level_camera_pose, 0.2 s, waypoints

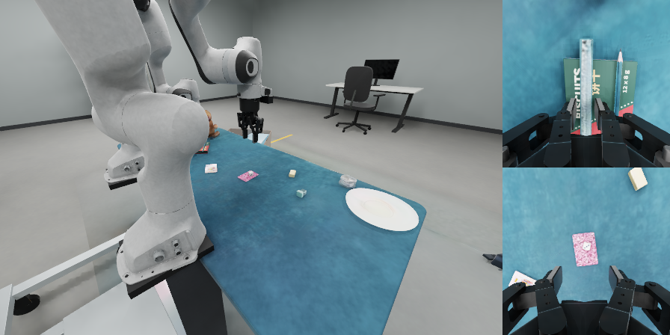R -6 265 729, 1 100 1, 62 0 -78, 56. L -319 404 1048, 0 100 0, 100 0 8, 23. Camera 450, 0 49 87, 100 0 0
R499566432501600501562500422056 L420601512500600500600500508023

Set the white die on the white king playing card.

R499581432500600501555500416058 L421586512500600500600500508063
